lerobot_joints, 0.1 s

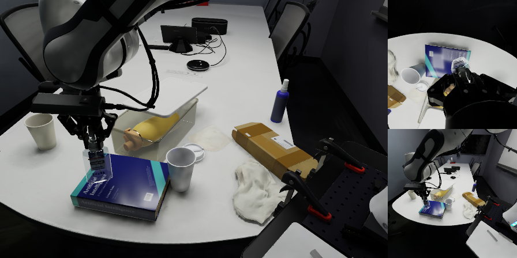R joints 35 49 -7 -87 5 135 73, 616 348 188, -1 0 -100, 74 67 0, 31. Camera 79 543 610, 57 -59 -57, -70 -72 5
{"j1.pos": 34.8, "j2.pos": 48.6, "j3.pos": -6.8, "j4.pos": -86.8, "j5.pos": 5.1, "j6.pos": 134.5, "j7.pos": 73.2, "grip.pos": 35}

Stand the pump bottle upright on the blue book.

{"j1.pos": 34.5, "j2.pos": 52.1, "j3.pos": -6.9, "j4.pos": -82.8, "j5.pos": 5.1, "j6.pos": 134.5, "j7.pos": 73.4, "grip.pos": 0}
